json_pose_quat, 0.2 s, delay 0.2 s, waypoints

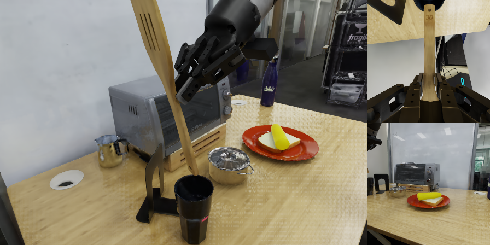R 418 279 330, 7 74 -67, -99 10 1, 19. Camera 168 490 423, 69 -59 -41, -65 -76 -2
{"arm": {"position": [0.418, 0.279, 0.330], "rotation": [0.297, -0.610, 0.680, 0.277], "gripper": 0.019}}

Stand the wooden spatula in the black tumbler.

{"arm": {"position": [0.419, 0.278, 0.325], "rotation": [0.296, -0.610, 0.681, 0.278], "gripper": 0.000}}
